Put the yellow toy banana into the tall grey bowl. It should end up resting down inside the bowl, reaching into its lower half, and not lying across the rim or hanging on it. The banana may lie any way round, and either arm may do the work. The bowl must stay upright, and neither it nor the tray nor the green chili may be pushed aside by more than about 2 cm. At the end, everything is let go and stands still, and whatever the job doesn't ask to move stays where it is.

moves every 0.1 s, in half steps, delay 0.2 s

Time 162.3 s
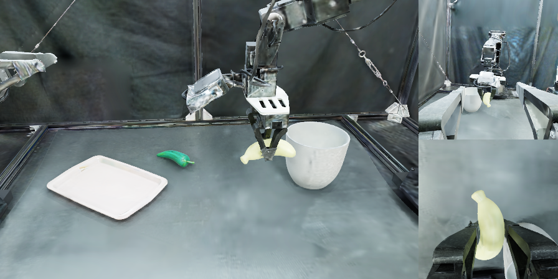C528 R531577388501600499502501600026 L444532373594470517514488402068

R601480585504546502490
R588486574504544502490
R564492550502532500490
R547498534500522500490
R525500516500510500490
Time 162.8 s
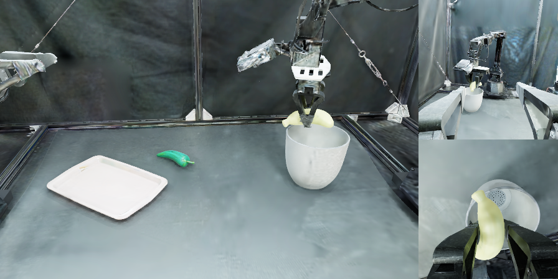C528 R551572407499600501535500594026 L444532373594470517514488402068

R512502505
R504504498
hold
R502504498
hold
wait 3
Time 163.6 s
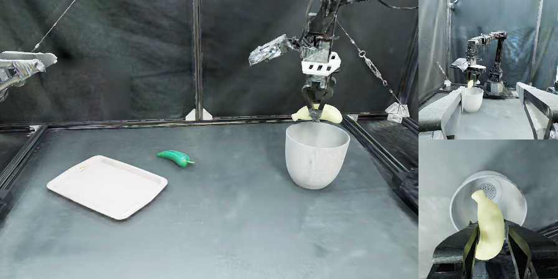C528 R555572409499600501539500592026 L444532373594470517514488402068

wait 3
R504516498
R506532495
R506554495
R505570492
R504580494
R500580496
